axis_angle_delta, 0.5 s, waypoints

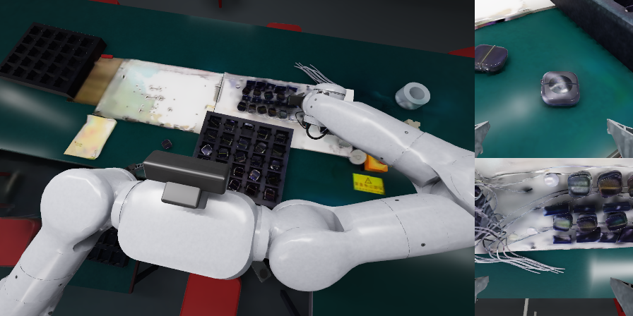R 465 -250 249, 59 -3 -81, 5 100 0, 82. L 121 321 51, 68 -41 -61, -52 -85 0, 83. Camera 27 -74 864, 27 5 -96, 20 -98 0

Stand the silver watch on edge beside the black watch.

right position: 0.0 0.0 0.0; gripper: 8.3
left position: 2.6 -3.1 -0.6; rotation: -0.44 -0.88 -0.20 2.7; gripper: 7.4
